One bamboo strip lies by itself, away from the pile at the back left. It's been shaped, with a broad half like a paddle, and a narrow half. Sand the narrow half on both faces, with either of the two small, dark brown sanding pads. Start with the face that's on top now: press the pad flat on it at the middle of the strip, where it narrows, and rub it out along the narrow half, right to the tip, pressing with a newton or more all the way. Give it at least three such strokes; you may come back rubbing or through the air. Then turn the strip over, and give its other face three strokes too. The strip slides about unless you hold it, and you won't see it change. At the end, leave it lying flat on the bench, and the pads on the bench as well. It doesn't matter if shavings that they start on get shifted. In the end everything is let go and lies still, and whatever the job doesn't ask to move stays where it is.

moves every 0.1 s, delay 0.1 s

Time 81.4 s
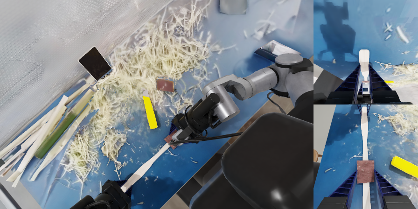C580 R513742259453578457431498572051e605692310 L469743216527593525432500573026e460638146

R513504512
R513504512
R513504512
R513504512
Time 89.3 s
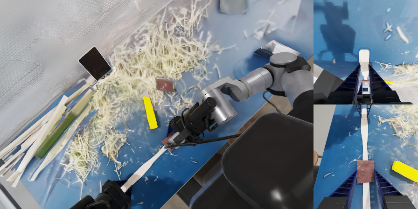C580 R511742256454578457431499572051e601692310 L469743216527593525432500573026e460638146

R513504512
R513504512
R512504512
R512504511
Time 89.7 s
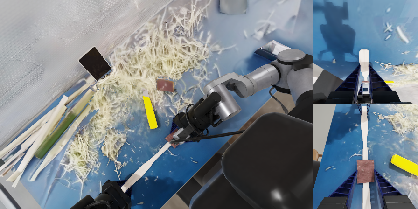C580 R514742260454578457431499572051e606690312 L469743216527593525432500573026e460638146

R513504511
R513504512
R513504512
R513504512
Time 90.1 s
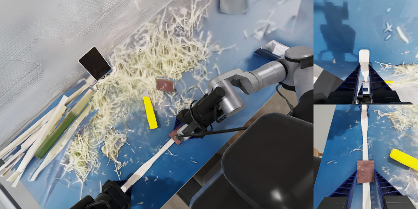C580 R518742263454578457431499572051e610687313 L469743216527593525432500573026e460638146

R513504511
R513504511
R513504511
R513504512
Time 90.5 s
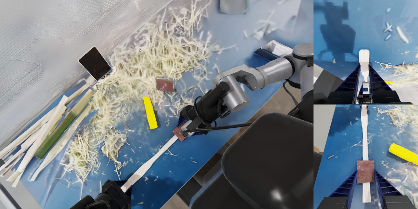C580 R522742267453578457431498572051e615684315 L469743216527593525432500573026e460638146

R513504512
R512504512
R513504512
R513504512
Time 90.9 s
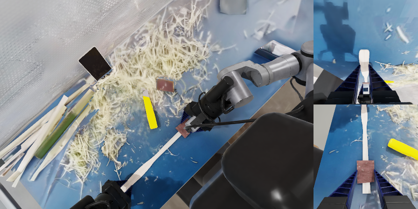C580 R525742270454578457431498572051e619681315 L469743216527593525432500573026e460638146

R513504512e512495498
R513504511e511495498
R513504511
R513504512
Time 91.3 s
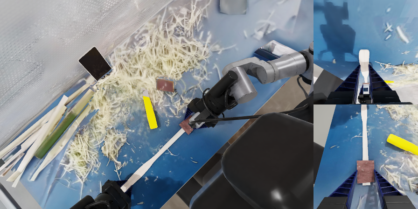C580 R529742273453578457431498572051e624678315 L469743216527593525432500573026e460638146

R513504512
R512504511
R510504510
R507504507
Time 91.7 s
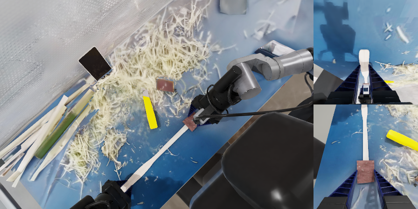C580 R532742276454578457431498572051e627675316 L469743216527593525432500573026e460638146

R505504505
R504504504
R504504504
R504504504
R504504504
R504504504
R504504504
R504500504
R504496504
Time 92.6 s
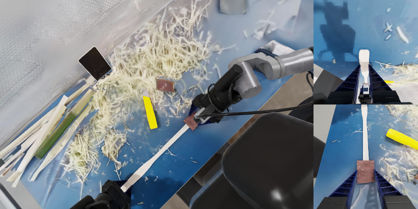C580 R533742277454578457431499572051e627674316 L469743216527593525432500573026e460638146

R497493497
R487490488
R471491472
R460495461
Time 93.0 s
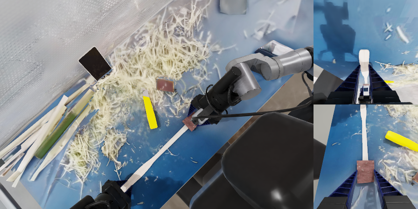C580 R530740275455579459432499574051e622677316 L469743216527593525432500573026e460638146

R451496450
R448499448
R449501448
R451503451
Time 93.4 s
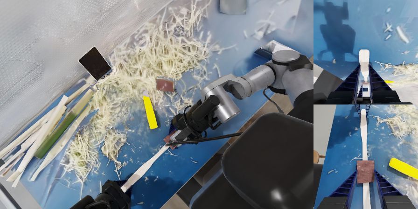C580 R509738255454579458432499573051e598692310 L469743216527593525432500573026e460638146

R460505460e449516469
R468506468e462510472
R481507482
R490506491
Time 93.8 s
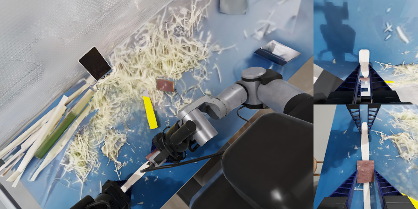C580 R494740240454578458431499573051e579698300 L469743216527593525432500573026e460638146

R497506498
R499505499
R500505501
R501506501e499496506
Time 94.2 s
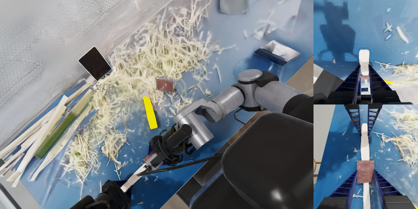C580 R492741238454578458431499573051e577698298 L469743216527593525432500573026e460638146

R502505501e499496506
R503505502
R502505502
R502505502
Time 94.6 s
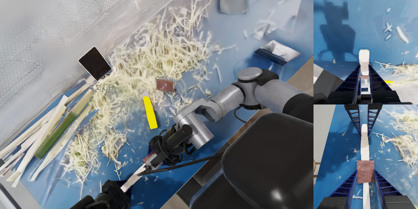C580 R492742238454578458431499573051e577697299 L469743216527593525432500573026e460638146

R502505502
R502505502
R502504502
R502504502
R504505503
R506505505
R509505507
R511505510
R512505511
R513505512
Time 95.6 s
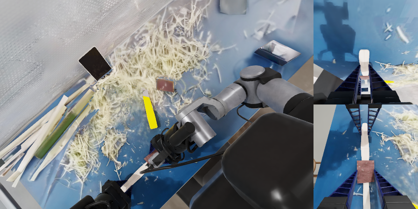C580 R493741240453577457431498572051e579697301 L469743216527593525432500573026e460638146

R513505512
R513505512
R513505512
R513505512
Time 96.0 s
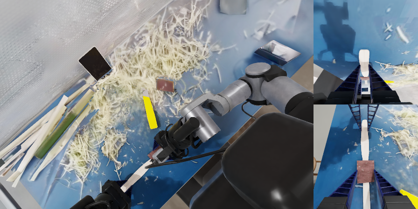C580 R497741243453577457431498572051e583696303 L469743216527593525432500573026e460638146

R513505512
R513505512
R513505512
R513505512
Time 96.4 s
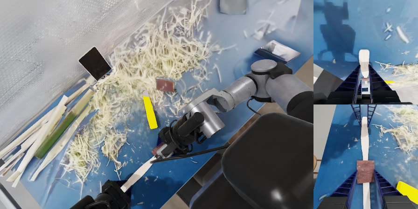C580 R501741247453577457431498572051e588696306 L469743216527593525432500573026e460638146

R513505512
R513505512
R513505513
R513505513
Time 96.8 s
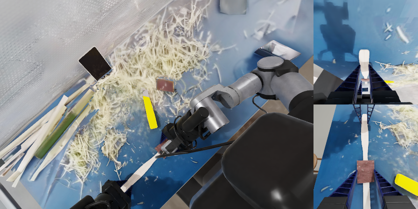C580 R504741250453577457431498572051e592694308 L469743216527593525432500573026e460638146

R513505512
R513505512
R513505512
R513505512
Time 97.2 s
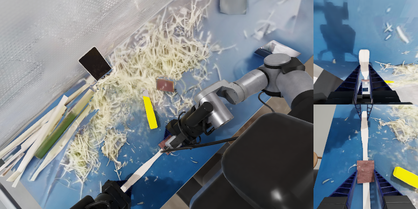C580 R508741253453577457431498572051e597693310 L469743216527593525432500573026e460638146

R513505512
R514505512
R514505512
R513505512
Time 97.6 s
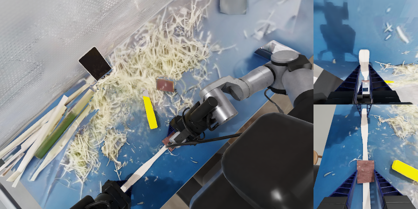C580 R511742257453577457431498572051e602691312 L469743216527593525432500573026e460638146

R513505512
R513505513
R514505513
R514505512
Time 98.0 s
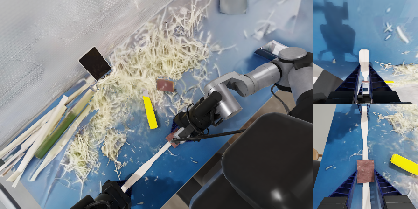C580 R515742260453577457431498572051e606688313 L469743216527593525432500573026e460638146

R513505512
R513505512
R514505512
R514505512
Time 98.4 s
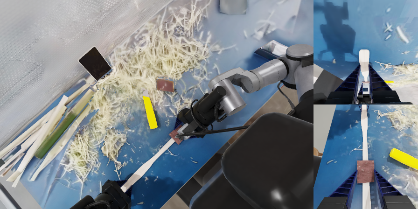C580 R518742264453577457431498572051e611685315 L469743216527593525432500573026e460638146

R514505512
R513505512
R513505513
R514505513
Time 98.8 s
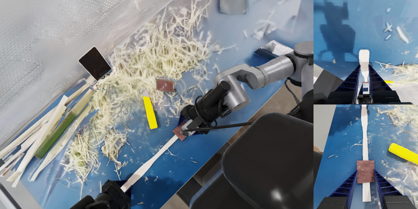C580 R522742267453577457431498572050e615682315 L469743216527593525432500573026e460638146

R514505513e513495498
R514505512e513495498
R514505512
R514505512
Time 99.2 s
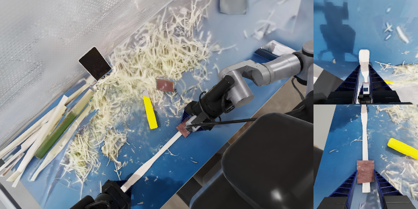C580 R525742271453577457431498572050e620680316 L469743216527593525432500573026e460638146

R514505512
R514505513
R514505513
R514505513
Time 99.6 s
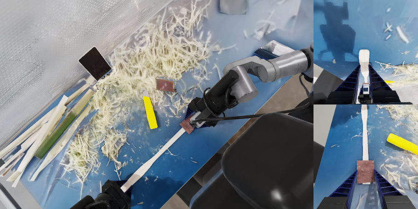C580 R529742274453577457431498572050e624676316 L469743216527593525432500573026e460638146

R512505512
R511505511
R508505508
R506505506
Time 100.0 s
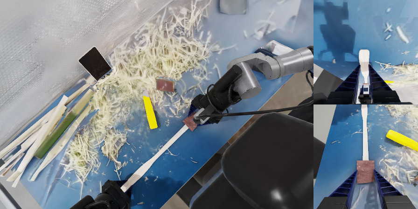C580 R532742276453577457431498572050e627673317 L469743216527593525432500573026e460638146

R505505505
R505505504
R505505504
R505505504
R505504504
R505504504
R505500505
R505496505
R497493497
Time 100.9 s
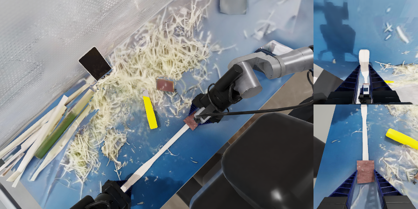C580 R533741277454578458431499573050e627673317 L469743216527593525432500573026e460638146

R487490488
R471491471
R461495460
R451496450
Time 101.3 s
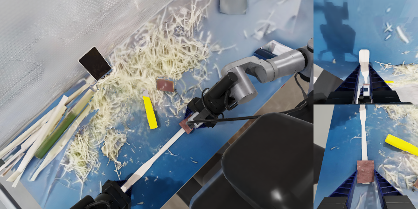C580 R525739271455579459432499574050e618679316 L469743216527593525432500573026e460638146

R448499448
R448501449
R451503450e435525466
R459505460e449517468
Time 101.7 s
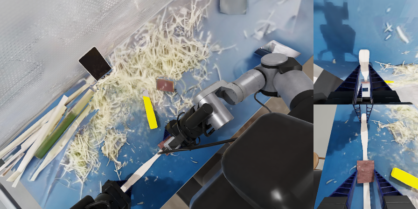C580 R504739250454578458432499573050e591693308 L469743216527593525432500573026e460638146

R468506468
R481507483
R491506491
R497506498
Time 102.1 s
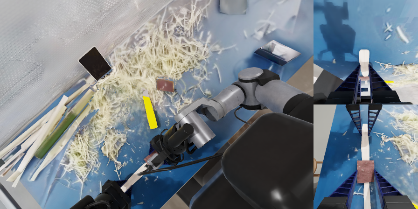C580 R493741239455579458431499573050e577698299 L469743216527593525432500573026e460638146

R499505499
R500505500
R501506501e499496505
R502506501e499496505
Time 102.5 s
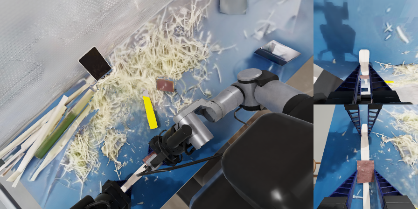C580 R492741238454578458431499573050e576698299 L469743216527593525432500573026e460638146

R502505502
R502505501
R502505501
R502505502
R503505502
R502505501
R502505501
R504504503
R506504505
R509504507
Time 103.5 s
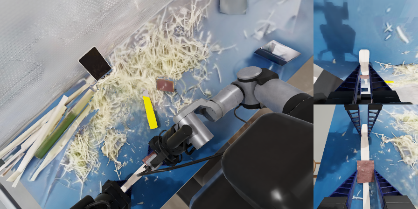C580 R491741238454578458431499573050e576697300 L469743216527593525432500573026e460638146

R511505509
R512505511
R512505512
R512505512
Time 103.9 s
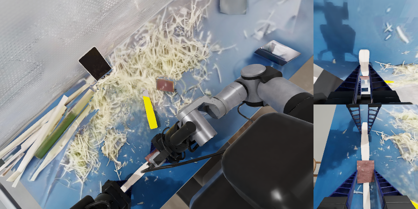C580 R494741240453577457431499572050e580696302 L469743216527593525432500573026e460638146

R513505512
R513505512
R513505512
R513505512
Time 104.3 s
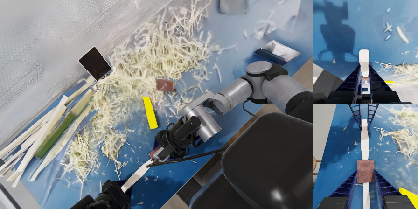C580 R498741244453577457431498572050e584696305 L469743216527593525432500573026e460638146

R513505512
R513505512
R513505512
R513505512
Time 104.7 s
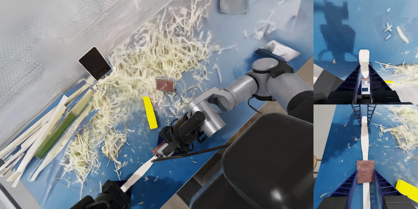C580 R501741247453577457431498572050e588695307 L469743216527593525432500573026e460638146

R513505512
R513505512
R513505512
R513505512
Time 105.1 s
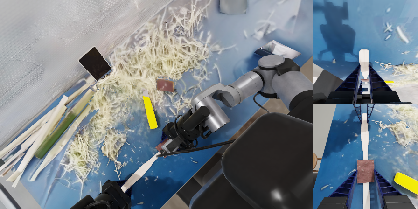C580 R505741251453577457431498572050e593693309 L469743216527593525432500573026e460638146

R513505512
R513504512
R514505513
R513505512
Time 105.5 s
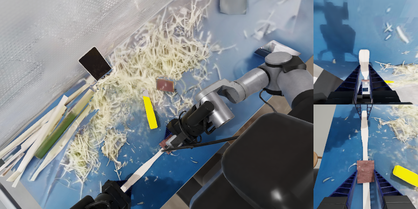C580 R508741254453577457431498572050e597692311 L469743216527593525432500573026e460638146

R513505512
R513505512
R513504512
R513505512
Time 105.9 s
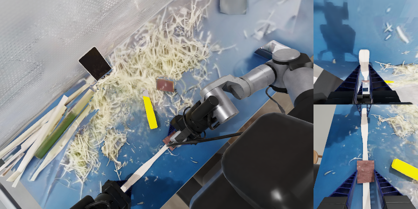C580 R512741258453577457431498572050e602690313 L469743216527593525432500573026e460638146

R513505512
R513504512
R514504512
R513505512
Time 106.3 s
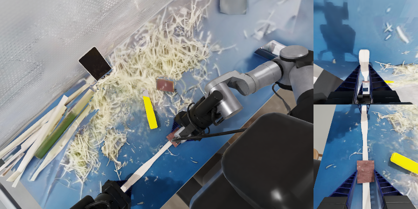C580 R516741261453578457431498572050e607687314 L469743216527593525432500573026e460638146

R513505512
R513505512
R514505512
R514504512
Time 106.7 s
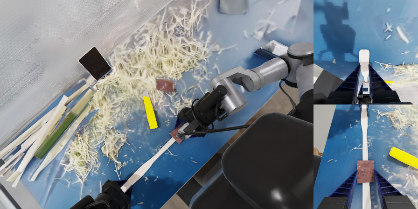C580 R519741264453577457431498572050e612684315 L469743216527593525432500573026e460638146

R514504512
R513505512e513496499
R513505512e513496498
R513504512
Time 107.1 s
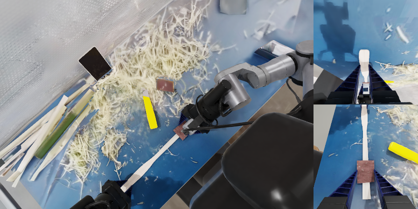C580 R523741268453577457431498572050e616682316 L469743216527593525432500573026e460638146

R514504512
R513504512
R513504512
R513504512
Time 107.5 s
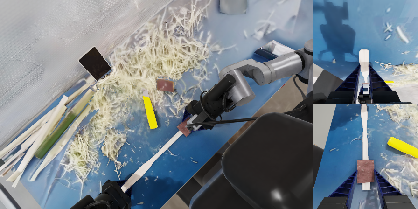C580 R526741271454578457431498572050e621678316 L469743216527593525432500573026e460638146

R513505512
R513504512
R513504512
R512504511
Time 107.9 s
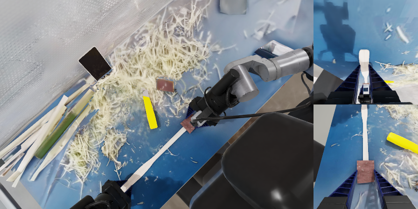C580 R530742275454578457431498572050e625675317 L469743216527593525432500573026e460638146

R511505510
R508504508
R505504505
R504504504
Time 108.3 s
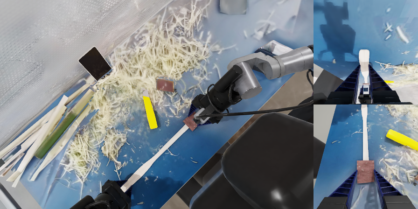C580 R532741277453578457431498572050e627672317 L469743216527593525432500573026e460638146

R504504504
R504504504
R504504504
R504504504
R504504504
R505497505
R506490506
R516483514
R525479521
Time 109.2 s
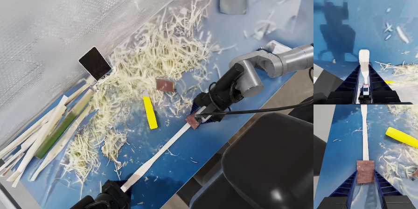C580 R535739279455579458431500573050e629669318 L469743216527593525432500573026e460638146

R528495525
R525509521 L500499500
R517514514 L500498500
R508513508
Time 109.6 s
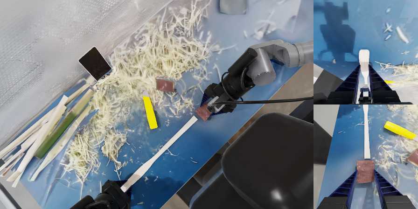C580 R545738287455579458431499572050e636657317 L469743216527593525432500573026e460638146

R502508502
R501506500
R500504500
R501504500
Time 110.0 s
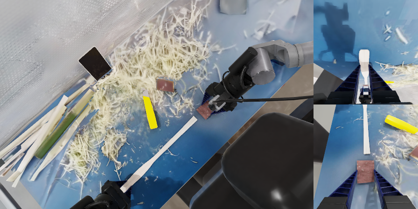C580 R546741288455579458431499573050e637657317 L469743216527593525432500573026e460638146

R501502500
hold
hold
hold
R500500500500500500523 L500500500500500500535
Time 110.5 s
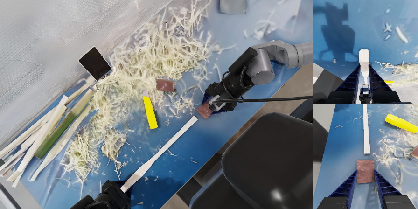C580 R546742288455579458431499573050e637658316 L469743216527593525432500573026e460638146

R500500500500500500523 L500500500500500500535
R500500500500500500519 L500500500500500500529
L500500500500500500509
hold
